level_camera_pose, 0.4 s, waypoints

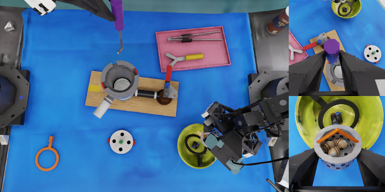R 217 562 4, -21 95 -22, -71 1 71, 45. L -40 260 189, 61 70 -38, -51 -3 -86, 16. Camera 668, 3 98 21, 100 -3 0
R554641251479595478429501571045 L490565297561570462449497414016

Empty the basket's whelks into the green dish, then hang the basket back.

R554642251484597483429501571000 L490565297561570462449497414000
